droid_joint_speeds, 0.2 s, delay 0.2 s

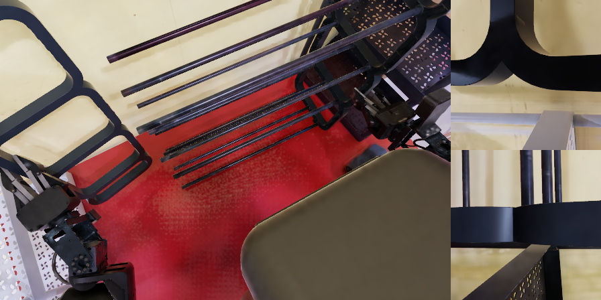R joints 70 -30 -24 -139 -39 -4 -9, 287 -375 259, 96 -2 -27, -3 -100 -4, 23. L joints 32 36 4 -131 -158 7 -35, 424 355 376, 95 23 22, -24 97 5, 19. Camera 156 67 848, 25 -13 -96, -46 -89 0

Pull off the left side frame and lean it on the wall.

[-0.02, 0.00, 0.01, 0.02, 0.00, 0.00, 0.01, 1.00, -0.30, -0.07, -0.18, 0.38, -0.02, 0.20, 0.21, 1.00]
